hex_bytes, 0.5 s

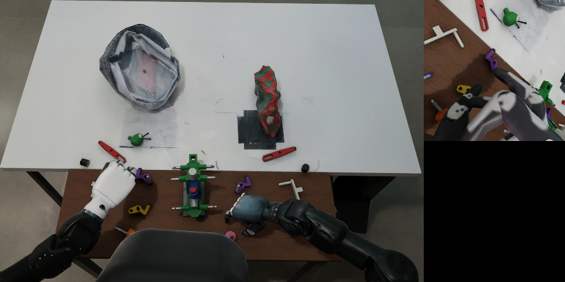R 74 1066 315, -47 69 -54, -82 -13 55, 46, tips -75 83 153, -81 145 162, -83 101 130, -110 121 131, -96 103 84. L -231 942 421, 16 89 43, 72 -40 57, 34, tips 65 95 155, 70 150 160, 74 111 130, 101 133 132, 88 112 84. Camera 1102, 1 87 49, 100 -1 0

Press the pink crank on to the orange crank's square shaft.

7F67E391C7F97F57FE5D0800800800800800800800800800800800800800800800800800800800800800897800800800800800800800800800800800800800800800
